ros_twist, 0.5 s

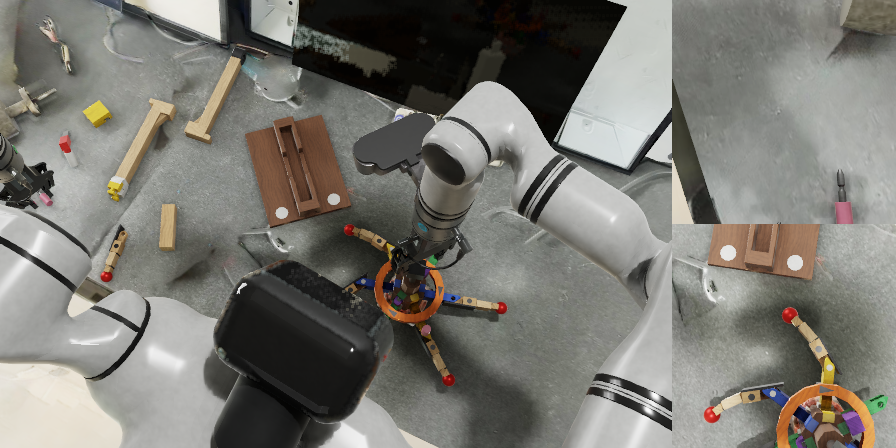R 297 -23 214, 0 0 -100, 83 -55 0, 47. L 121 599 51, 3 13 -99, 97 -24 0, 24. Camera 2 -65 1013, 32 19 -93, 51 -86 0

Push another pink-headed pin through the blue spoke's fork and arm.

right_twist: {linear: {x: 0.000, y: 0.000, z: 0.000}, angular: {x: 0.00, y: 0.00, z: 0.00}}
right_gripper: {position: 0.048}
left_twist: {linear: {x: 0.005, y: 0.017, z: -0.042}, angular: {x: 0.00, y: 0.01, z: 0.04}}
left_gripper: {position: 0.023}
